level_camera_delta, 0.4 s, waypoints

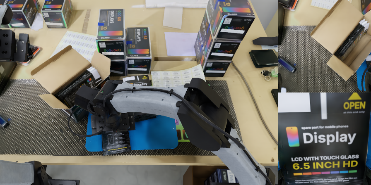R -80 714 343, -2 99 15, 99 0 14, 92. L -328 418 407, -1 88 48, 100 1 1, 98. Camera 731, 1 82 57, 100 -1 0

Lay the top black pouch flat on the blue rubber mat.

R493497507503500501506
